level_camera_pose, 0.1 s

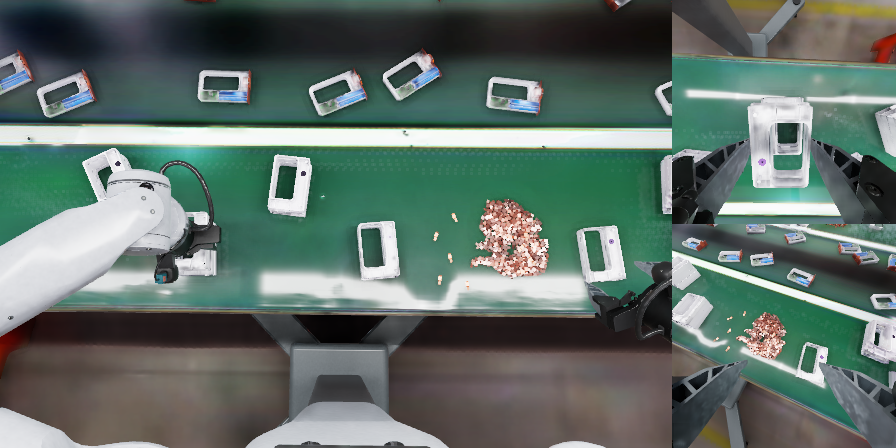R 414 819 74, -20 84 51, 93 0 36, 82. L -248 917 141, 0 100 1, -100 0 -3, 63. Camera 1000, 0 98 18, 100 0 0
R604705268480584551593500536082 L438729285500600501400500497063

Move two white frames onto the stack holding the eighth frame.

L437732285500600500400500497052
